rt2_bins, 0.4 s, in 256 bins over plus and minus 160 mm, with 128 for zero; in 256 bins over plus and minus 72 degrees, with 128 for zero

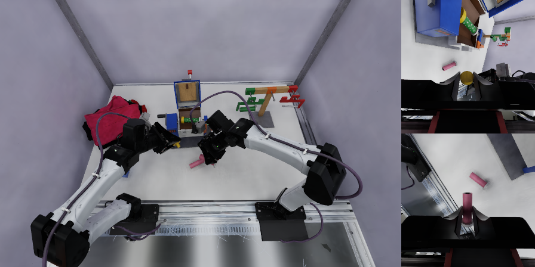R 186 -9 142, 2 54 -84, 80 -51 -31, 23. L 249 125 194, 62 -56 -55, 19 -58 80, 33. Camera -114 14 860, 51 1 -86, -1 -100 -2

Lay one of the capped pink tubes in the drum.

0 165 129 163 136 138 109 254 149 95 117 116 150 135 255
